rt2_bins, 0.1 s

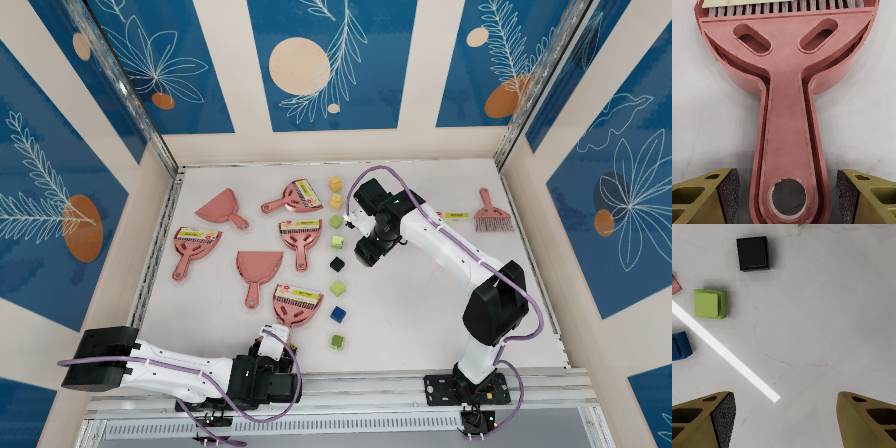R 304 -88 159, 14 14 -98, 71 -70 0, 51. L 110 159 25, 70 -18 -69, -29 -96 -4, 50. Camera -140 6 974, 55 0 -84, -2 -100 -1

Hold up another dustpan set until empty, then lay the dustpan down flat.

0 128 128 128 128 128 128 111 128 128 128 128 128 128 117
